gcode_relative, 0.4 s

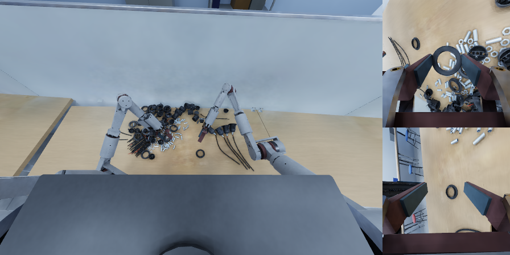R 413 -58 89, -63 42 -66, 69 -9 -72, 69. L 422 136 80, -19 -48 -86, 13 85 -50, 55. Base. Head 0 60. Camera 117 -2 744, 50 -1 -87, 0 -100 1

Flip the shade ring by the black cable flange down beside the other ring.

T1 G91 G1 X22.3 Y4.1 Z10.5 A-25.6 B18.6 C-38.2 S70.1
T2 G91 G1 X27.1 Y-53.3 Z20.4 A-19.6 B14.4 C9.2 S43.8
